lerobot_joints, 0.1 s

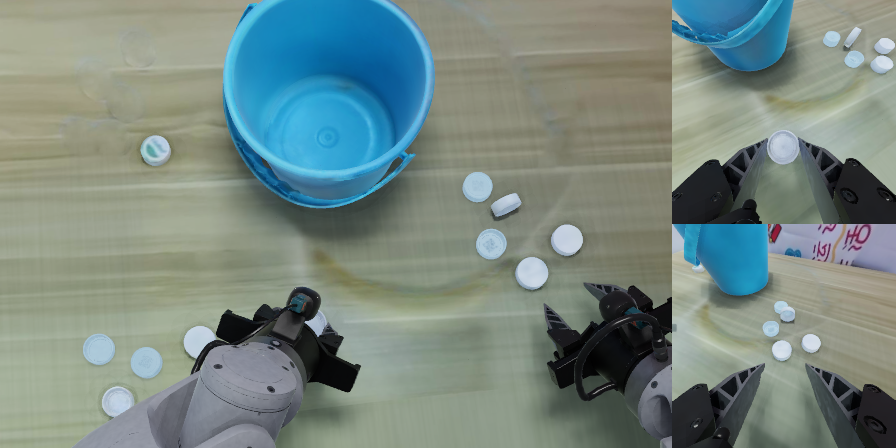R joints -144 -60 104 -126 21 27 14, 270 -249 62, 67 25 -71, 35 -94 0, 47. L joints 84 -50 -32 -125 -71 47 56, 276 24 46, 43 -25 -87, -49 -87 1, 35. Camera 100 15 1097, 26 -3 -97, -12 -99 0
{"right_j1.pos": -144.3, "right_j2.pos": -59.8, "right_j3.pos": 104.2, "right_j4.pos": -125.9, "right_j5.pos": 20.5, "right_j6.pos": 26.8, "right_j7.pos": 13.7, "right_grip.pos": 60, "left_j1.pos": 84.3, "left_j2.pos": -50.3, "left_j3.pos": -31.7, "left_j4.pos": -125.0, "left_j5.pos": -71.4, "left_j6.pos": 46.7, "left_j7.pos": 56.3, "left_grip.pos": 45}

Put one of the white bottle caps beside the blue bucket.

{"right_j1.pos": -144.3, "right_j2.pos": -59.8, "right_j3.pos": 104.2, "right_j4.pos": -125.9, "right_j5.pos": 20.5, "right_j6.pos": 26.8, "right_j7.pos": 13.7, "right_grip.pos": 59, "left_j1.pos": 82.5, "left_j2.pos": -51.1, "left_j3.pos": -30.0, "left_j4.pos": -124.0, "left_j5.pos": -71.2, "left_j6.pos": 47.7, "left_j7.pos": 55.9, "left_grip.pos": 36}
